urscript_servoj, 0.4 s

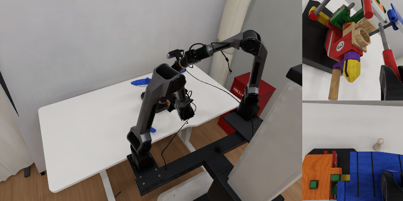R joints 42 101 -65 -52 35 77, 383 -88 215, 64 1 -77, 5 -100 3, 8. L joints -83 112 -35 -71 -65 -30, 227 1 176, 88 -30 -36, 6 -70 72, 12. Camera -392 449 840, 66 -33 -68, -45 -89 0
servoj([0.7370, 1.7650, -1.1284, -0.9005, 0.6177, 1.3436]) # right
rq_move(235) # right
servoj([-1.4420, 1.9540, -0.6187, -1.2470, -1.1382, -0.5251]) # left
rq_move(226) # left

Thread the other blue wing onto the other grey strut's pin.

servoj([0.7484, 1.7963, -1.1758, -0.8903, 0.6483, 1.3190]) # right
rq_move(255) # right
rq_move(255) # left
